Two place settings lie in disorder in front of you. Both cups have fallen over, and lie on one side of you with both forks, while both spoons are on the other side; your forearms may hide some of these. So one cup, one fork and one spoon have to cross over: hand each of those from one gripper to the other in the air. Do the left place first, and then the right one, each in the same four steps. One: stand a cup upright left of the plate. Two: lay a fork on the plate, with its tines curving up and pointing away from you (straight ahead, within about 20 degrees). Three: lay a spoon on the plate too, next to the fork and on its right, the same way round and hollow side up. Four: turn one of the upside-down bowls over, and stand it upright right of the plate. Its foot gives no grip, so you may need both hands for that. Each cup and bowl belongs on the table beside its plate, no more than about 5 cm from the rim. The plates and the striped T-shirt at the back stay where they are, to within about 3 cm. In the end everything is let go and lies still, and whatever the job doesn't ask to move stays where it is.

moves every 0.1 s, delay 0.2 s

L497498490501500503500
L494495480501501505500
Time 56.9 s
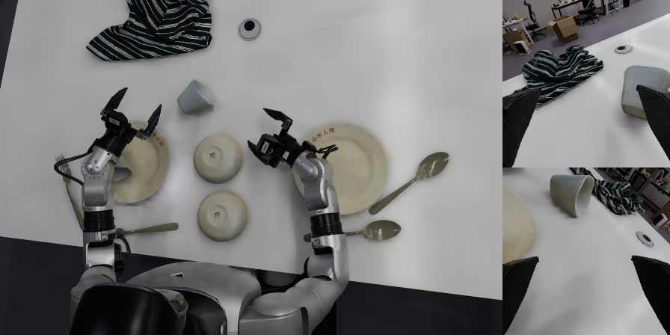C576 R466700306430531565552459575078e503681230 L407684321543519588586523453078e389680233

L489491467503503514460
L486488460506504521460
L484489454508506528466
L483487453510507532484
L480489454510507534494
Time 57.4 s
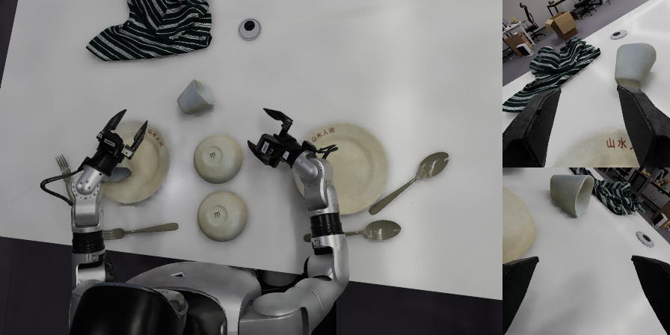C576 R466700306430531565552459575078e503681230 L403684309542525587578538451040e383678222

L479490455511507535500
L477493456511507535500
L474495457511507535500
L471501459510507534500
L468506460510506533500
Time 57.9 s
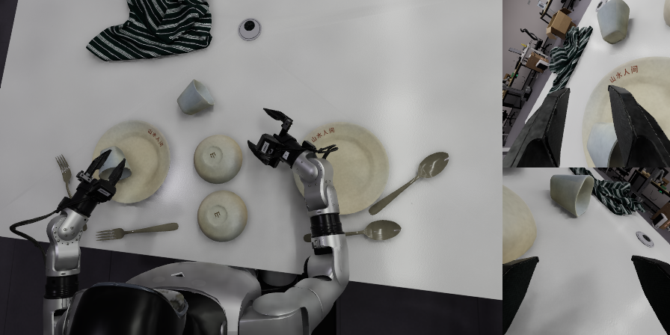C576 R466700306430531565552459575078e503681230 L393683287538533586544576452030e377670202

L471517473507504526500
L476523485505503519500
L485518494502501510500
L490511495499500504500
L495504497
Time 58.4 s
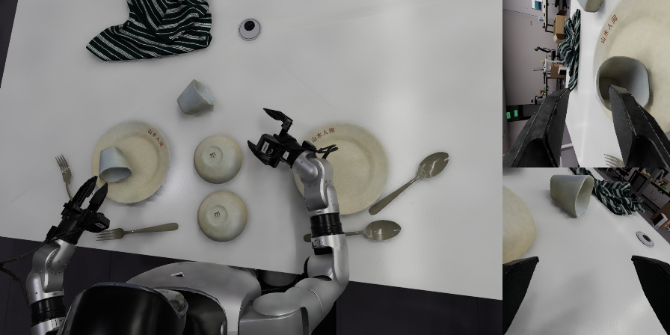C576 R466700306430531565552459575078e503681230 L382688276532534588507592462030e378666193

L495502498
L495501498
L495501497
L497500499
L497500499
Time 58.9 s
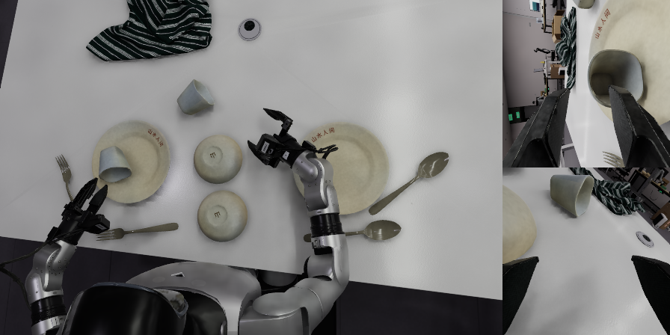C576 R466700306430531565552459575078e503681230 L381690276532535588505592461030e378666193

L498500500
hold
hold
hold
L497505507501499497500
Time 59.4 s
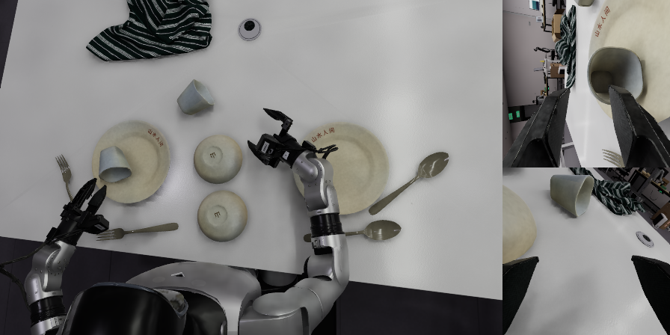C576 R466700306430531565552459575078e503681230 L381690275531535588505592461030e378666194

L494510514501498493500
L499514523501497491500
L505516527499497490500
L508515526499498493500
L508515521498499497500
L506511511498500499469
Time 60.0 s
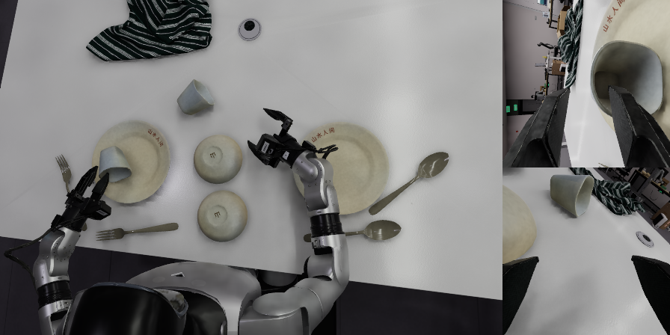C576 R466700306430531565552459575078e503681230 L380693284531530590516592464030e378670200

L504507504498501500469
L503504501499501500483
L502504500498501501492
L502504500498500501492
L502504500498501501492
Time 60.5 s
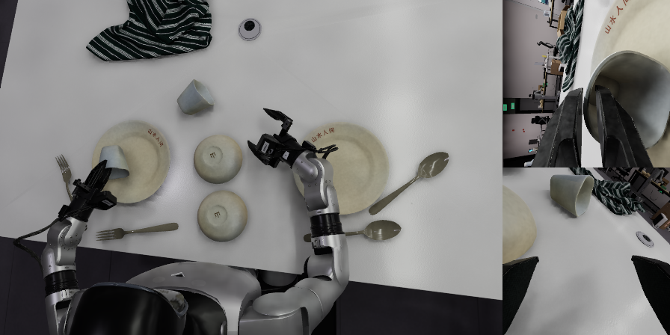C576 R466700306430531565552459575078e503681230 L382695288531530590518591464008e378673204

L501493497499500500492
L500482494
L495471496496493492492
L490463500495486485492
L484461507494480478492
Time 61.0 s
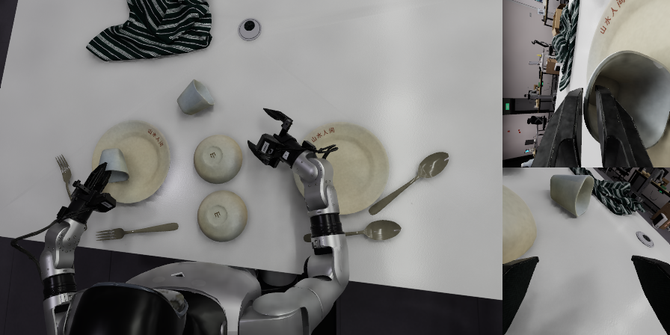C576 R466700306430531565552459575078e503681230 L381695286530535589518589459008e378672203

L477466509493477476492
L473475511491476475492
L471481512490476475492
L470487513490476475492
L470492512489475475492
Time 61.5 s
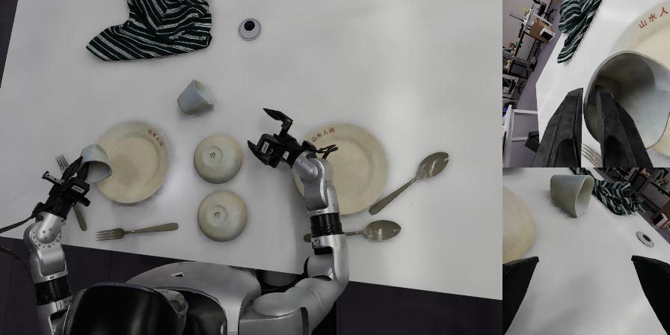C576 R466700306430531565552459575078e503681230 L373683289515542589556571457008e377670203

L470497511489475475492
L469501510488475475492
L469505509487475476492
L470508509487475476492
L471514508486475475492
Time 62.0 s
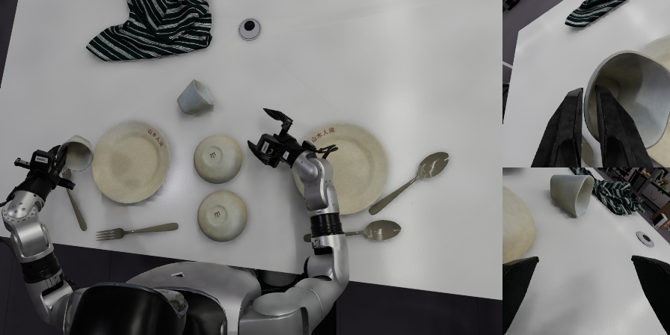C576 R466700306430531565552459575078e503681230 L361681296501556583590536474008e373668217

L471514509487475476492
L473519507487477477492
L475522505487478478492
L480524503489481482492
L484524502490482485492
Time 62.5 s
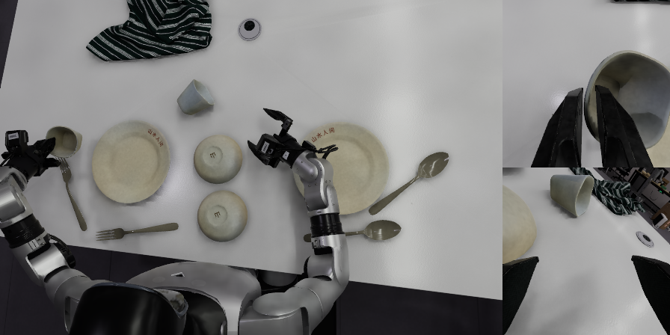C576 R466700306430531565552459575078e503681230 L350687301498572569600498505008e372662234

L489526499492487490492
L494525500494491493492
L495522499497496498492
L497515502
L497505504501501503492
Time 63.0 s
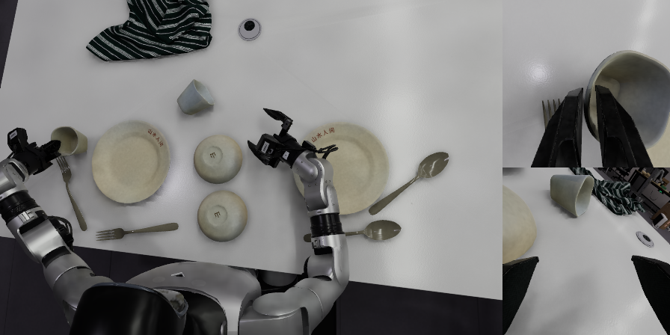C576 R466700306430531565552459575078e503681230 L346699301500581558593479529008e375656244

L498502503
L499502501
hold
hold
hold
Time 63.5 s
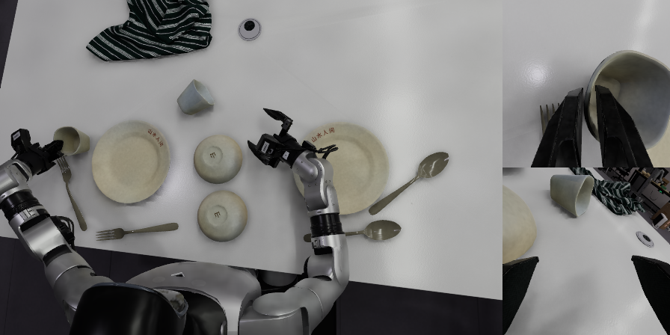C576 R466700306430531565552459575078e503681230 L345700302501580560593478528008e375656245

L499501500499500502516
L500501500499500501516
L501499501500500500512
L500495503
L499495503
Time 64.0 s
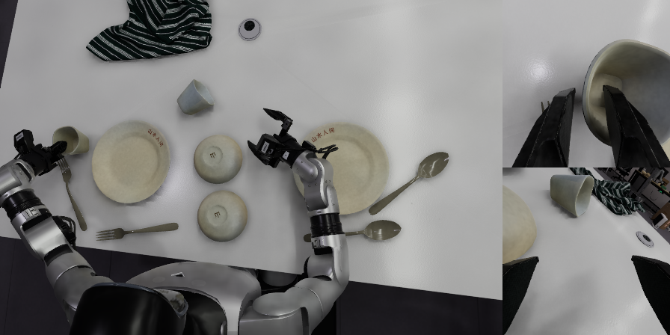C576 R466700306430531565552459575078e503681230 L345702301499582557594481529022e376656245

L499496503
L499498502
L500488492
L501478485
L492468475505499503507
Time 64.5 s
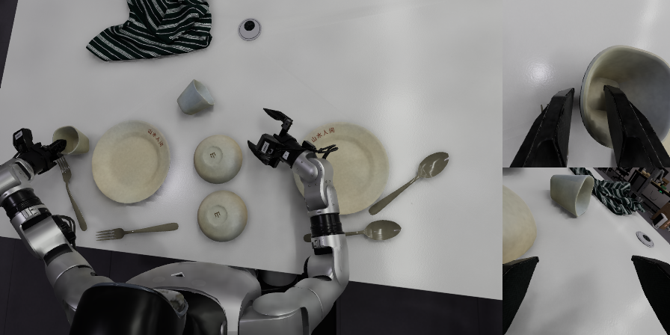C576 R466700306430531565552459575078e503681230 L345701301499582558594481529023e375657243

L482466469509498506507
L489484455513497511500
L501501446517495515500
L517502447520494518500
L524493454522493521500
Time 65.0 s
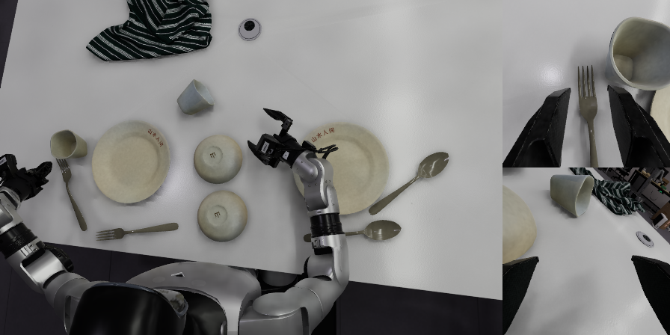C576 R466700306430531565552459575078e503681230 L341698284491579561594487531029e373665227

L526495467516495518500
L523499475511496514500
L509496489506499510500
L503498495502500505500
L498498498
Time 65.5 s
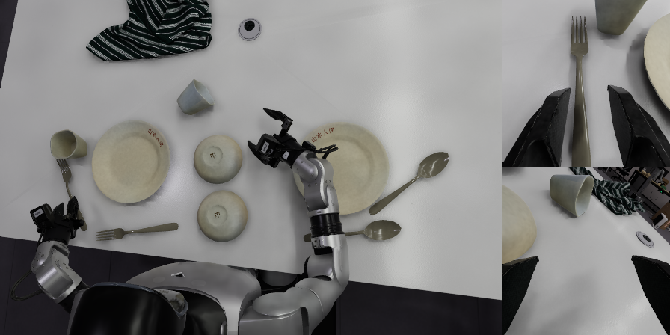C576 R466700306430531565552459575078e503681230 L353702267473560576593496536029e393683202

L499501496
L498502495
L498502495
L499502496
L499502497
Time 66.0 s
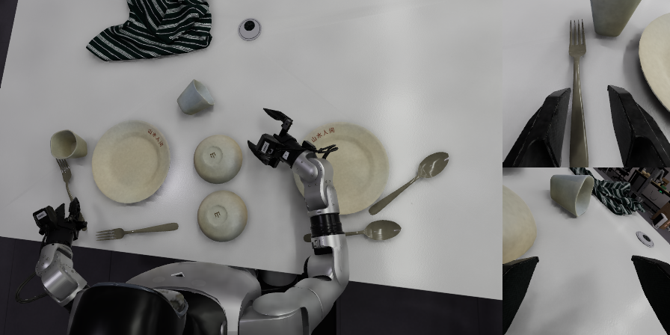C576 R466700306430531565552459575078e503681230 L354701267472557577594498535029e395683200

L499501498
hold
hold
L494506504
L488512508500498500500
L484518516
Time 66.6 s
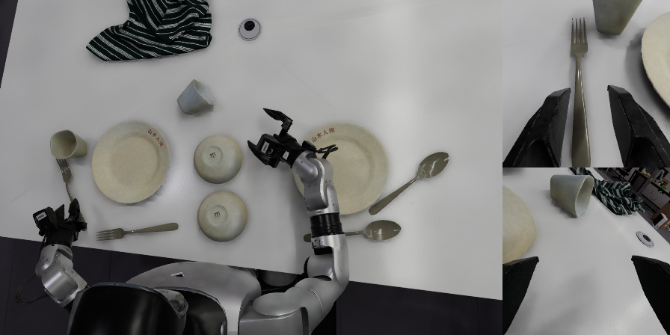C576 R466700306430531565552459575078e503681230 L353702266472558577593499536029e395683200

L484521522500498500500
L487519521
L491517517
L495509510499500501470
L498504506500500501470
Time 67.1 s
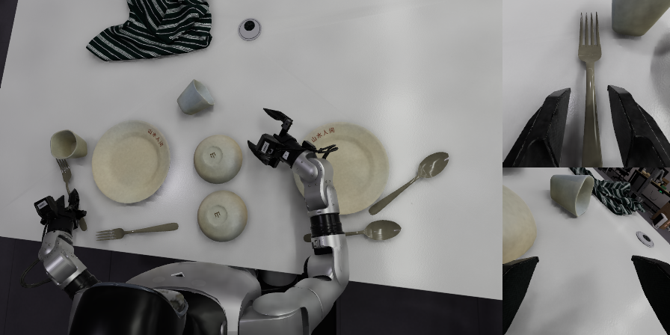C576 R466700306430531565552459575078e503681230 L347709273469558576592498539029e393684207

L500500503500501501484
L501499503500501500491
L501500503500501500491
L501499503500501500491
L499489498
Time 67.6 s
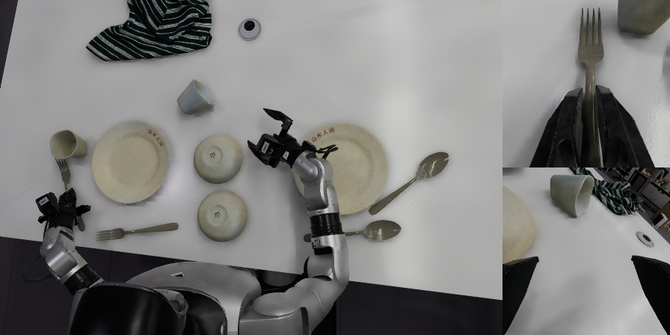C576 R466700306430531565552459575078e503681230 L346711274468558575592499539009e392684208

L498480493
L492461491501503500491
L488449493501505499491
R507496493500500499500 L485438503501508500491
R513493485499499497500 L490438510500509497491
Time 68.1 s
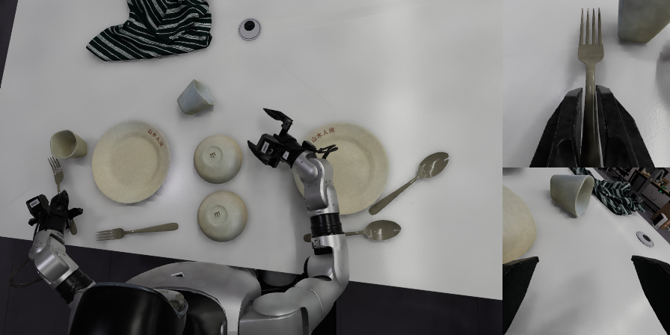C576 R466700306430531565552459575078e504681229 L344703272470559575593501537009e388681208

R523488473497497493460 L507449527500511497491
R530484467496495489460 L523463538499510496491
R538483458494494484467 L543487542499511496491
R540482454493492482486 L553504539497512498491
R542485450492491480495 L559519531497512499491
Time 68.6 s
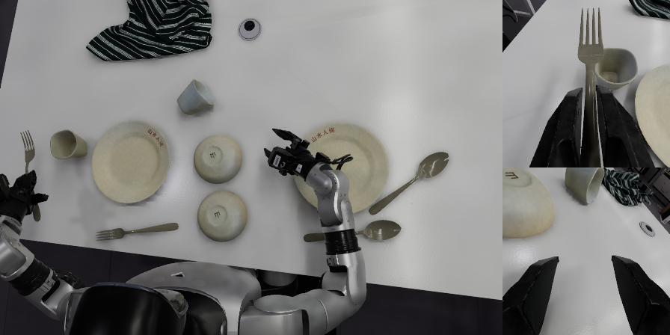C576 R475698295432542560544458580040e511678221 L346680283482559579598500522009e375671216

R543486450493491479500 L561524527498513500491
R545489450493491478500 L558530519498512500491
R545489451493490477500 L552528516500510502491
R547491452494490477500 L542529511501508502491
R548494452494490477500 L535528508501507502491
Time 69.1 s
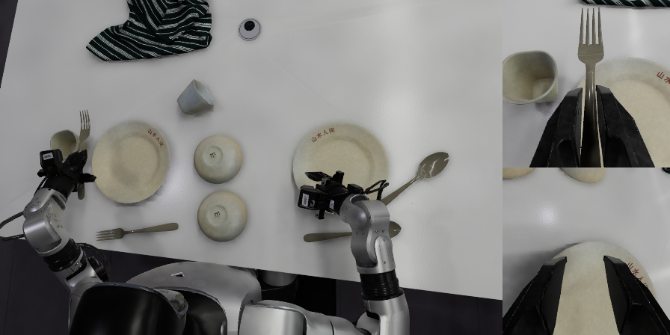C576 R494695271443571541519463591031e523664206 L372690294498562578600497504009e382678224

R548497456496491479500 L522527505501506502491
R548501458496492479500 L513526505502504501491
R540508467497495484500e497480479 L504522504
R532513474498497488500e498482485 L503517504
R519509487500498493500 L501507503
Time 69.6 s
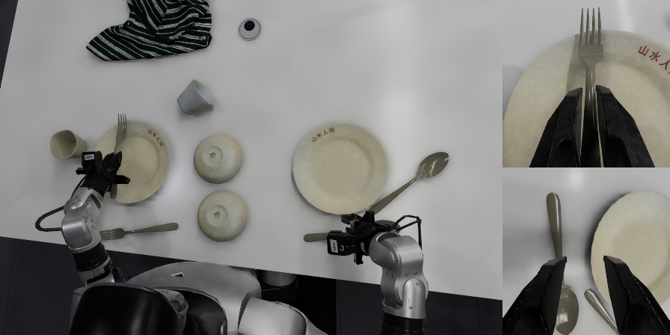C576 R511695249460589525496472596031e523655193 L383703295504563578600499496009e389683220

R511504496501500497500 L501503502
R506501498 L501502500
R506501498 L502502500
R505500498 L501502500
R505500498 L501502500e497498499
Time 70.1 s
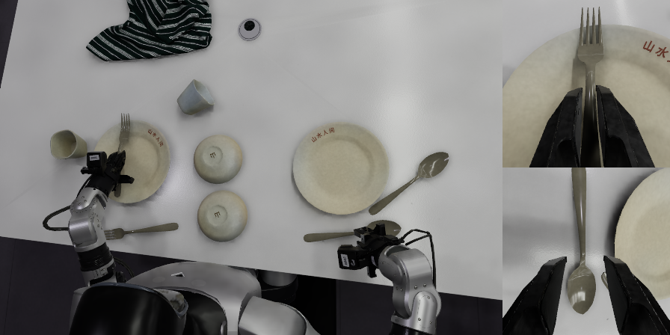C576 R516698244466591523490473596031e522651189 L383706296504561579600500495009e390684218

R504500499 L501502500
R503500499 L502502499
R502500499 L502502499
L501501499
hold
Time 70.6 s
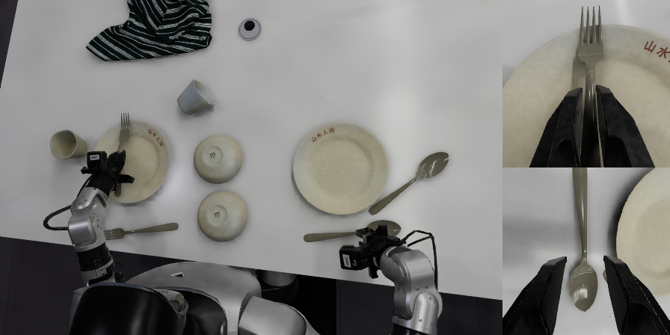C576 R517698244467592523492473596031e522651189 L383706296503561579600500496009e390684218

hold
R499508502 L500501499499500500516
R498517504 L500501500499500500516
R494527505 L499488498500500501512
R491533505499499500500 L499475497
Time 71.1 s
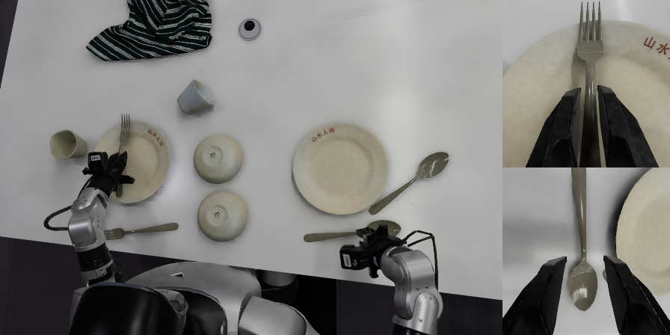C576 R517699244467592524492472596031e522651190 L384707296504563578600499496017e389683218

R490530503 L511462496505507502512
R491527501 L523457495508514502512
R494516499498500501470 L544461498511523503507
R496508499498500501470 L558468500512528504500
R497503498499500501485 L568475503513531505500
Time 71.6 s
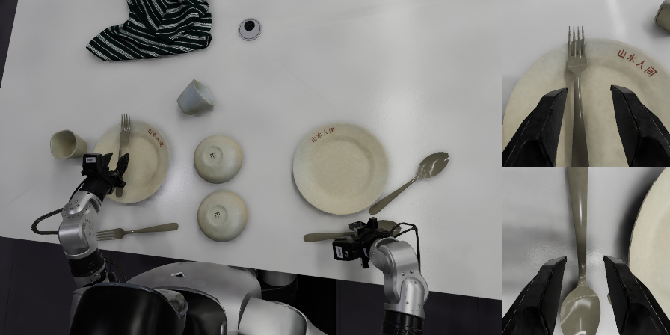C576 R515710247468592523490473596023e522656193 L388697293511560579599501485034e387682218

R498503498499500500494 L569478503514532505500
R498502498499500500494 L569481503514533504500
R497502499499500501494 L567482504514533505500
R498491498 L567483504514533505500
R499481497 L568486503514532505500
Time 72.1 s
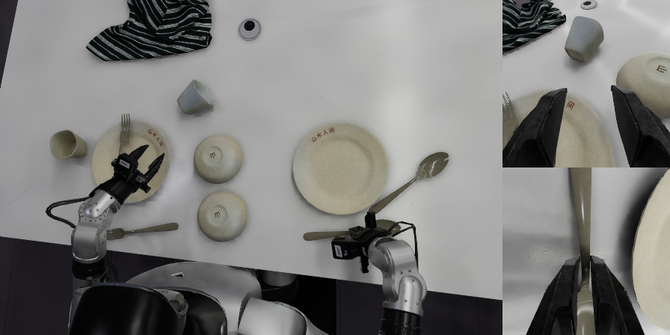C576 R515711247468592523491473596008e522657193 L416687292546547575581512443035e384680219

R493468510504498501494 L567488503513530505500
R486458526511495500494 L565490503511527505500
R474462541514493500494 L554493505508519504500
R465468550516492501494 L543498505505513502500
R459475554516492501494 L524499504503506501500
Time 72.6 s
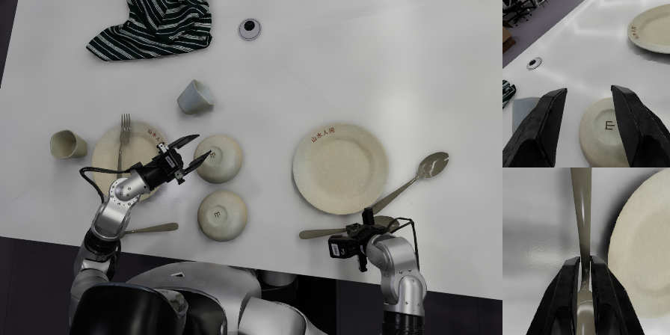C576 R512702251467591525487469594008e524654195 L446681293574539555547529417035e386678232

R458482550515492502494 L510498503503502501500
R459486550515492501494 L502496503
R460490550514491500494 L501494504503500500500
R461491551514491499494 L500493504
R462493551514492500494 L500493504503500499500
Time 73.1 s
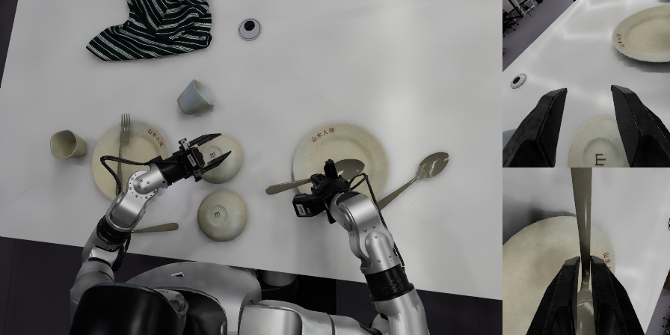C576 R495690277461581544475445580008e527656212 L454683293578540549540530413035e390678238

R465495548512494499494 L500494503
R468493548512495498494 L500496502
R475493540508496498494 L500498501
R481493534506498498494
R491495520504499498494
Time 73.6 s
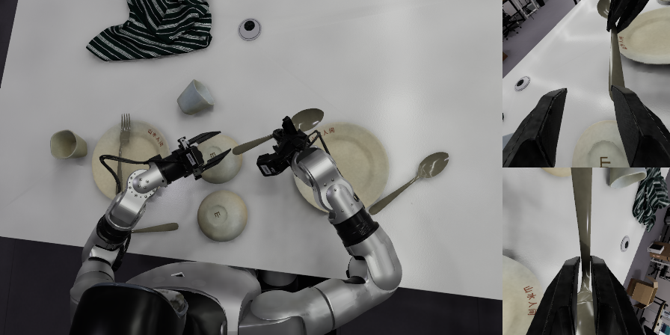C576 R478686299455571554467431564008e520663233 L454682293578538550540532414035e390678238

R495495510503499499494
R499493505503500500494
R498491505503500500494
R498491505504500500494
R498491504504499500494
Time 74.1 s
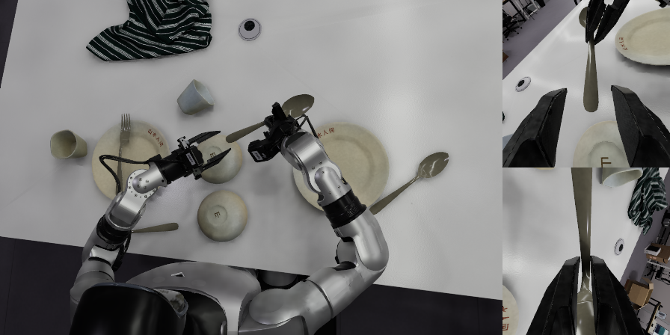C576 R475687304456572554465431563008e517663239 L454681294578538550540532414035e390678238

R498492503503499501494
R498493502
R499495502
R499498501
hold
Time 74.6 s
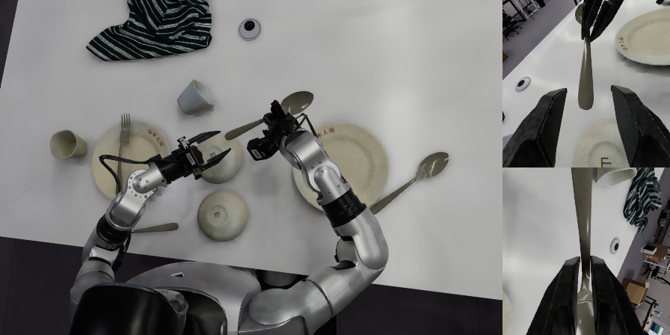C576 R474685305456570556464429561008e516663240 L454681294578538550540532414035e390678238

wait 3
L505504506
L510509512499500501500
L518514517
L522518519498499503500
L520517517499499503500
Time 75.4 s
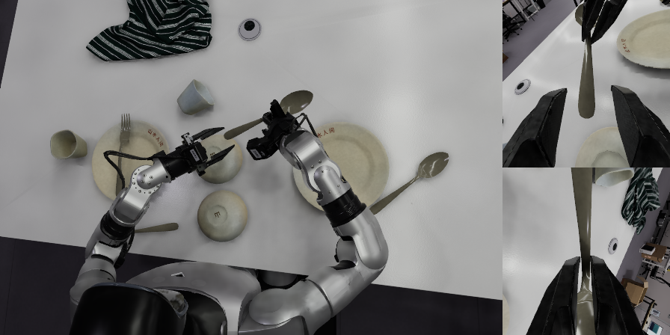C576 R474684306455570556465429560008e516663240 L457682296578537550540532414035e392678240

L516517514499499503500
L509511508499499502464
L504505504500500501464
L501502501500500500478
L500501500500500500484
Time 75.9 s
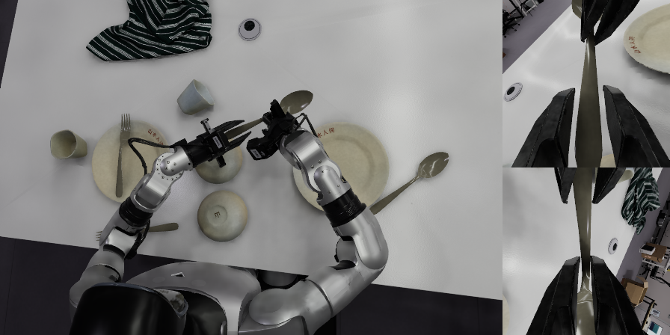C576 R474685306455570556465429560008e516663240 L464687302577540550540532414019e399678245

L500501500500500500484
L500501499500500500484
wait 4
R500500500500500500516
R501499500500500500516
R500500500500500500511
hold
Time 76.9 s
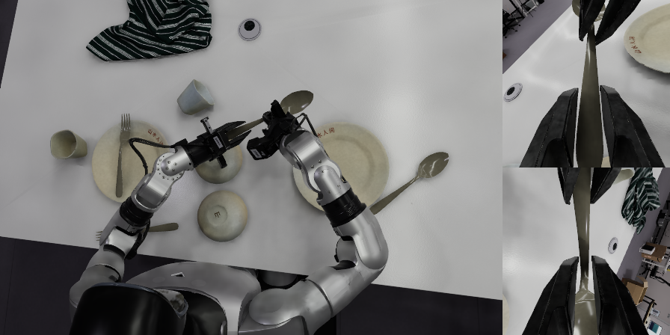C576 R474684306456570556464428560016e517663240 L464688302577540550540532414016e399678245

L500498501
L500498501
R506493493
R511485486 L500498501
R512480472493502504505
R511478464486504509505
R498493459477507514500 L490496504499498500490
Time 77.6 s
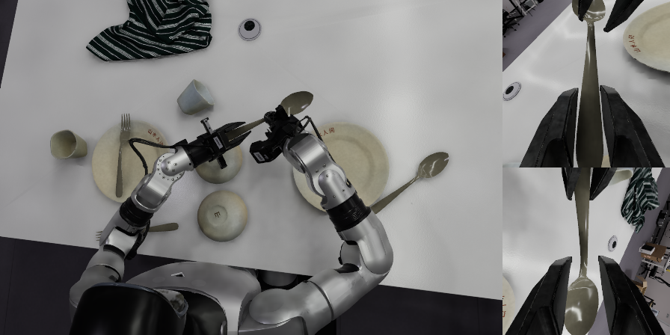C576 R477682303456570556464429561023e518662238 L464688302577540550540532414016e399678245

R487508458472508516500 L479494507498496499490
R477523466469508517500 L460493505495488496490
R475529474468508517500 L449492501493483492490
R473535484467507517500 L436495494490476490490
R474541490466507516500e484514511 L430494490489472488490
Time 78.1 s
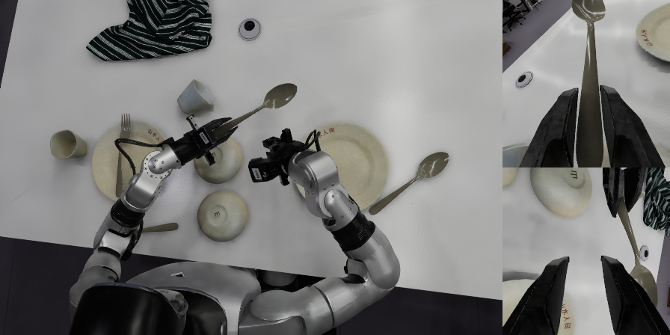C576 R473682288444575536486449585026e520663234 L455687304573540556548529417016e395678242

R476543499467506515500e480512515 L429498482488469488490
R477544505468505514500 L430501478487468488490
R483542507475503512500 L432505473487467488490
R492541507482502507500 L433509469487468488490
R498526503490501503500 L439516464488470489490
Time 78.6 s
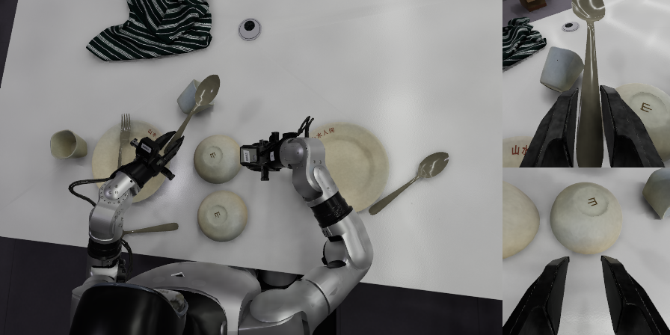C576 R461698287427568509503490599026e511670240 L424687299549543576582505444016e390682226

R499513500496500501500 L444520463488472490490
R500504498 L456524465490477491490
R498502497 L465527468491481492490
R498502497 L480530478494487495490
R498502497e503496502 L491531487496492496490
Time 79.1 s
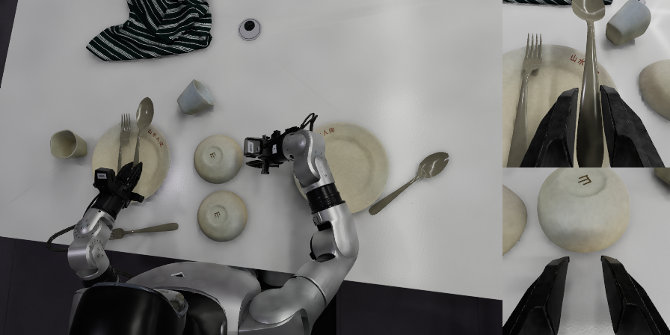C576 R460705289424565504506501600026e506672243 L399694285520552583598485485016e395685210

R498501497e503495502 L497528495498496498490
R499501498 L501525497
L504516497e498497492
L505510496e497497494
L505505497
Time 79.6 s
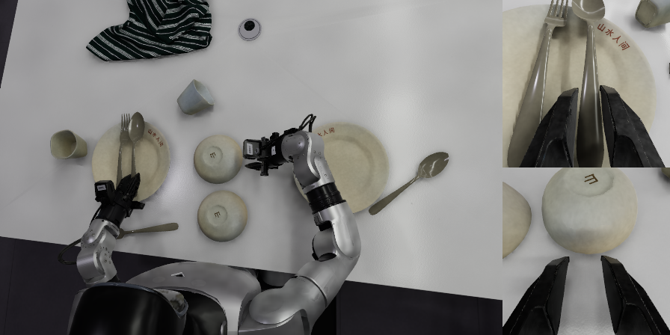C576 R459706288424564502505502600026e507671243 L393704282513554583598481497016e399685202

L505505497498502499490
L505505496497501499490
L505505496498501499490
L504504496
L503502498
